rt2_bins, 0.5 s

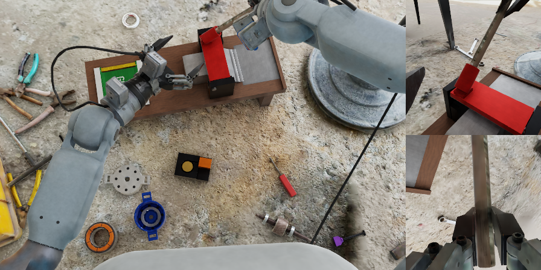R 685 -151 346, 61 7 -79, 63 55 54, 15. L 582 15 346, 70 -70 -17, -71 -71 0, 101. Camera 104 7 1197, 29 -2 -96, -5 -100 0

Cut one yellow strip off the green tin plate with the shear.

0 126 141 117 128 128 128 255 128 128 128 128 128 128 0
